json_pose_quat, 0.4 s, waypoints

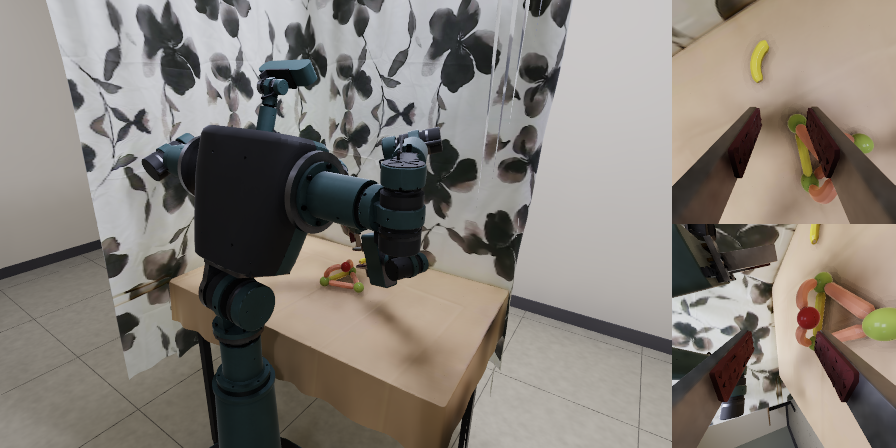R 342 -42 128, 29 90 -32, -6 -32 -95, 46. L 461 61 118, 26 -8 -96, -39 -92 -2, 33. Camera -573 -728 656, 72 61 -34, 65 -76 0
{"right": {"position": [0.342, -0.042, 0.128], "rotation": [0.574, -0.805, 0.111, -0.102], "gripper": 0.046}, "left": {"position": [0.461, 0.061, 0.118], "rotation": [0.015, 0.971, -0.197, 0.137], "gripper": 0.033}}

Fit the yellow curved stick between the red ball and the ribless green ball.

{"right": {"rotation": [0.574, -0.805, 0.110, -0.103]}, "left": {"position": [0.470, 0.065, 0.120], "rotation": [0.012, 0.973, -0.182, 0.138], "gripper": 0.034}}
